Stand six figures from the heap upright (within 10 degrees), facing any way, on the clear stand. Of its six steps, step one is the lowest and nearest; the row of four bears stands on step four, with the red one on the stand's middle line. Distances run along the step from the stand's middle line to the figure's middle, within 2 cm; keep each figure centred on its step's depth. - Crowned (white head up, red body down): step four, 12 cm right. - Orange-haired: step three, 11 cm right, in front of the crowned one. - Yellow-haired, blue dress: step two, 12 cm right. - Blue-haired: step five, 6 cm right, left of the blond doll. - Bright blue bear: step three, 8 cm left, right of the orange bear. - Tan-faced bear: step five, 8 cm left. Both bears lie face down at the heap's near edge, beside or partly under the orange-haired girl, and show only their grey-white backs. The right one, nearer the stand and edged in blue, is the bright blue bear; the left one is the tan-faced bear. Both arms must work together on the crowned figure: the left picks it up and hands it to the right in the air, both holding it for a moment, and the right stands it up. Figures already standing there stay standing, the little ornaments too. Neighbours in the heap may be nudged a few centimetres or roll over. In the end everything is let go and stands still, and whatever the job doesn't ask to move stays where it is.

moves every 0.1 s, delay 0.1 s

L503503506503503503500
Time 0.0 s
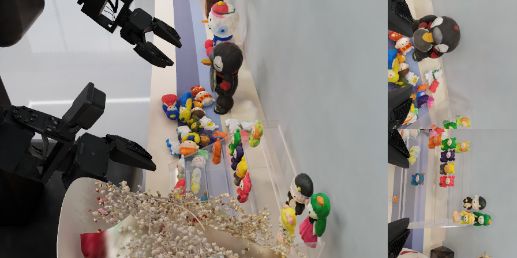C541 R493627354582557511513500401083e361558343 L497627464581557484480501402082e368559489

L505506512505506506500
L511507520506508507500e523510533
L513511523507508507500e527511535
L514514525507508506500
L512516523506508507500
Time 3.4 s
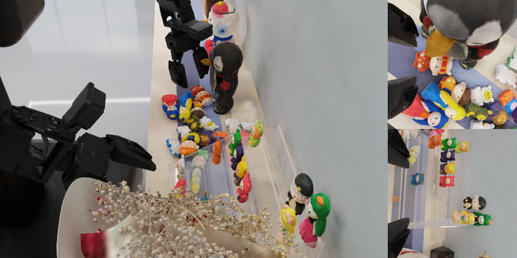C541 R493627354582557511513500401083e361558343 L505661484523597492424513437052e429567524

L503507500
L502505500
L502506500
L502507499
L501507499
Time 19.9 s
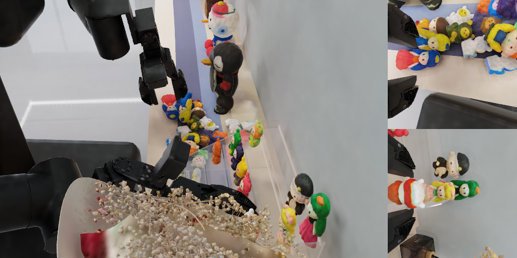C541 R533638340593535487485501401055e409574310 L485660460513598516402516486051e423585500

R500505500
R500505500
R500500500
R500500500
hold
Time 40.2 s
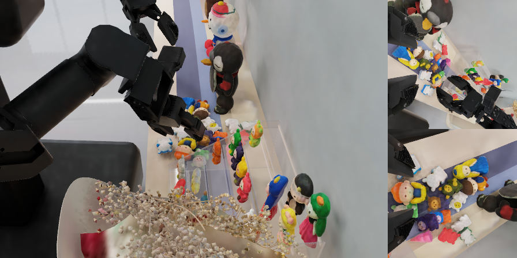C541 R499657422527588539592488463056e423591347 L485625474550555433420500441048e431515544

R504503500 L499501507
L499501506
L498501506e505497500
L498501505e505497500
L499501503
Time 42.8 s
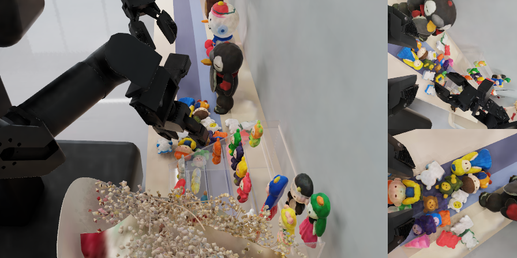C541 R501664425528588537591487460056e427591349 L484625477549556433419500441048e433514544

R501505501e509499495
R503503498
R502504500
R500503501
hold
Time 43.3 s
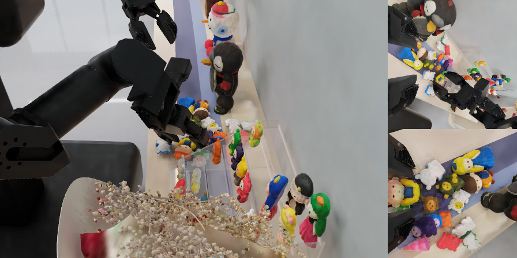C541 R502666425528588537591488460056e429591348 L484625477549556433419500441048e433514544

hold
hold
hold
hold
hold
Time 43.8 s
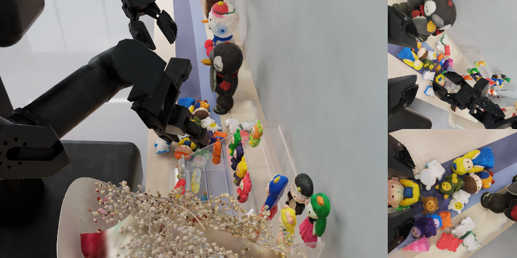C541 R502666425528588537591488460056e429591348 L484625477549556433419500441048e433514544

hold
R500500500500500500494
R500500500500500500494
R500500500500500500488
R500500500500500500488
R500500500500500500488
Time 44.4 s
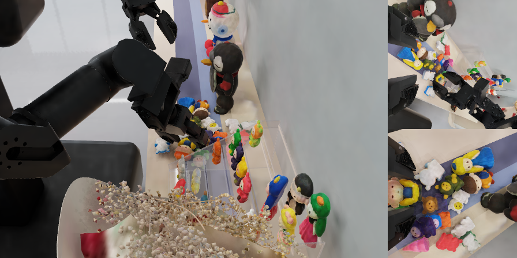C541 R502666426528588537591488460048e429591348 L484625477549556433419500441048e433514544

R500500500500500500488
R500500500500500500494
R500500500500500500494
R500493500500500500494
R499486500500500500504
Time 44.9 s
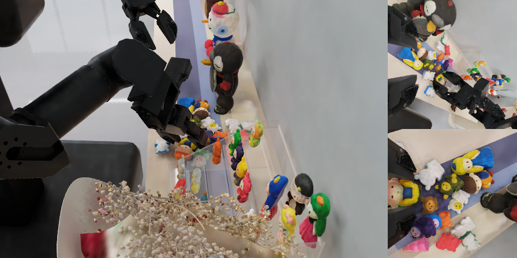C541 R502666426528588537591488460046e430591347 L484625477549556433419500441048e433514544

R497473501500494500500
R496465500500488500500
R498459500500483498500
R497458500500481498500
R499474500500488499500
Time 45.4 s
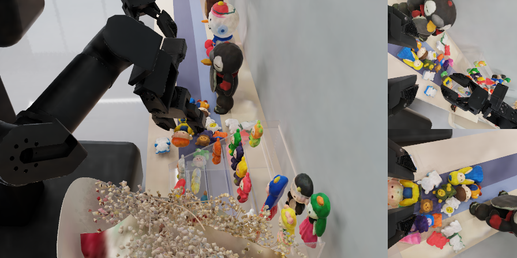C541 R499652426520589542597489477046e437588340 L484625477549556433419500441048e433514544

R503490500500497499500
hold
hold
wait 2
R499496494506496496500
R498491488512491492500
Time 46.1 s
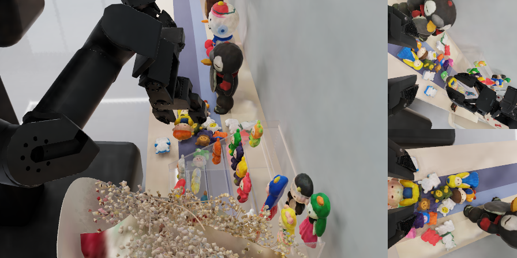C541 R499647426519587545598487484046e440586334 L484625477549556433419500441048e433514544

R498489475513491490500
R500485472513492489500
R501485469512494487500
R502486468511495486500
R501488468508495485500
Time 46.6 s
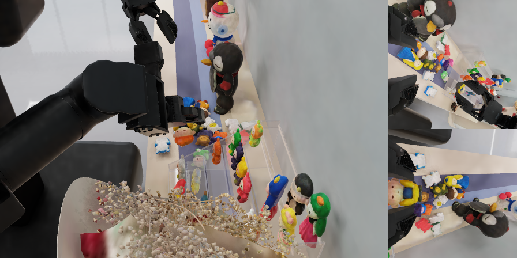C541 R498640415526570567595470494046e426577312 L484625477549556433419500441048e433514544

R502490466506496483500
R502492466501497482500
R501495466497498482500
R502494468493499484500
R502494467490499485500
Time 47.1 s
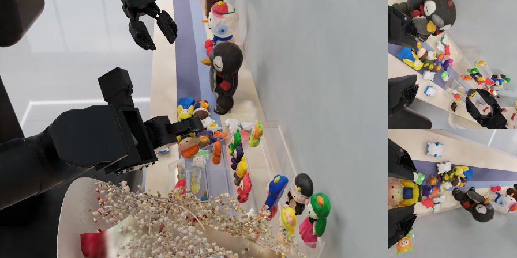C541 R500635399542556571581442498046e418563297 L484625477549556433419500441048e433514544

R504492468487499486500
R504494468485500488500
R505493470485500489500
R504493470485500489500
R506495469484499490500
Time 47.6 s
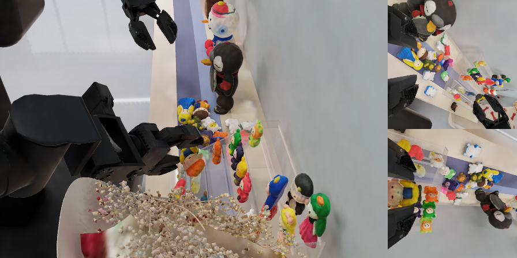C541 R503632383556561557566426515046e417552289 L484625477549556433419500441048e433514544

R505496469483499491500
R506498469482499492500
R504500470483499493500
R506501470483499493500
R506503469482499493500e496497499
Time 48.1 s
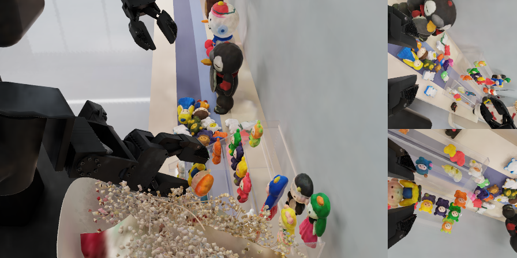C541 R507631366565565538553425539046e417546286 L484625477549556433419500441048e433514544

R506506471482498493500
R507510471482499493500
R508512474482499494500
R507514478482498494500
R508513481482498494500
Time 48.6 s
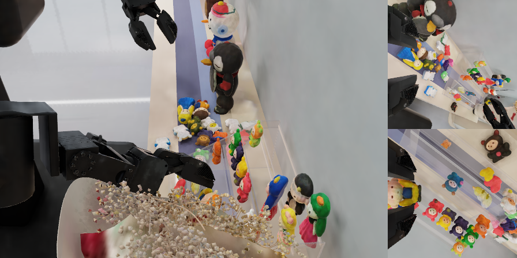C541 R510634353573566519541435564046e416548287 L484625477549556433419500441048e433514544

R507515483482498495500
R507513485482497495500
R506513486481497495500
R505513488481497495500
R505513490482497496500
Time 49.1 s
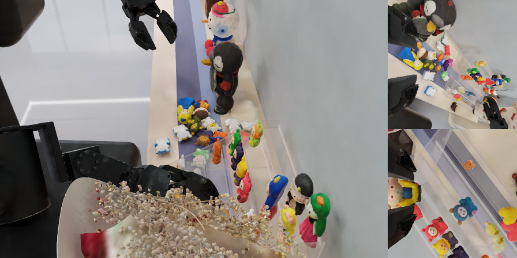C541 R514639346580560502531456584046e415556292 L484625477549556433419500441048e433514544

R505512491482497496500
R506511492482497495500
R505511494481496496500
R504511495482497497500
R503507497489498498500
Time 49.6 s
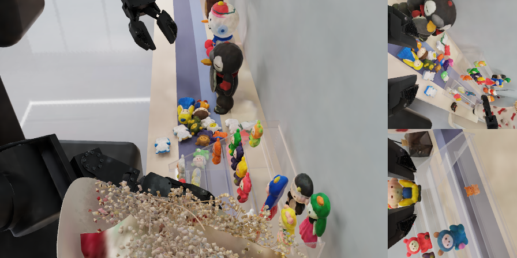C541 R516644343585552489523484596046e416564297 L484625477549556433419500441048e433514544

R502506498490498498500
R504505497486497497500
R503506498489497498500
R502506497495499499500
R503506497
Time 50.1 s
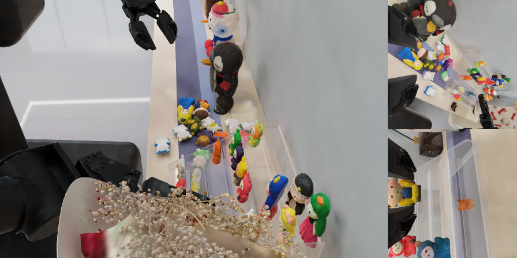C541 R518647342587546483518501598046e417568301 L484625477549556433419500441048e433514544

R502504499
R502501499
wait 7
R500503500500500501500
R500506500501500502500
R499505500
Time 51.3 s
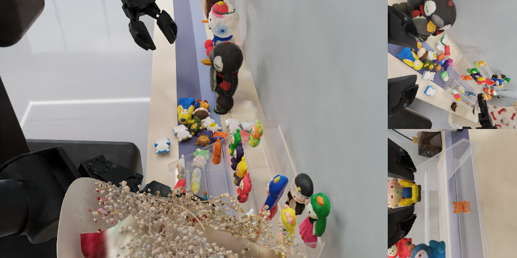C541 R518649342587546483518502598046e417569302 L484625477549556433419500441048e433514544

R499504500
R500505500
R500506500
R500505499
R499506499
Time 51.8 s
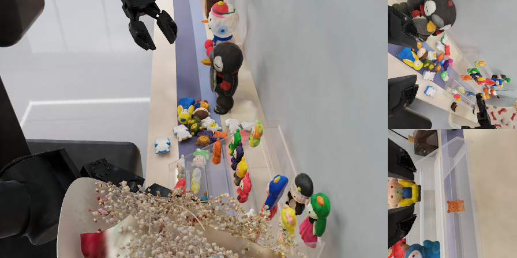C541 R519651342587546483518501598046e417570303 L484625477549556433419500441048e433514544

R500500500
R500500500500500500500
hold
hold
hold
